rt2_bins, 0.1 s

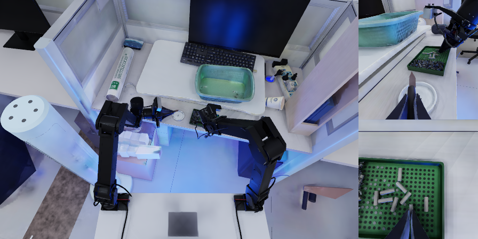R 384 -150 -39, 56 -12 -82, -22 -98 0, 4. L 437 56 -14, 16 -98 -11, -99 -15 -6, 11. Camera -134 29 873, 51 -2 -86, 0 -100 2

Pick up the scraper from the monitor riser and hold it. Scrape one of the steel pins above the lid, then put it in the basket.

0 127 130 127 129 128 129 255 128 128 128 128 127 128 255
